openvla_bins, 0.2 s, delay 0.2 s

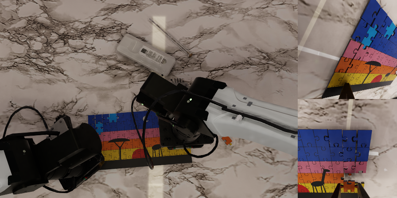R 66 83 852, -6 31 95, 100 -6 8, 23. L -104 128 844, 42 10 90, 72 -63 -27, 0. Camera 859, 2 -32 -95

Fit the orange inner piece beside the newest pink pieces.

128 128 128 128 128 128 56 128 128 128 128 128 128 0
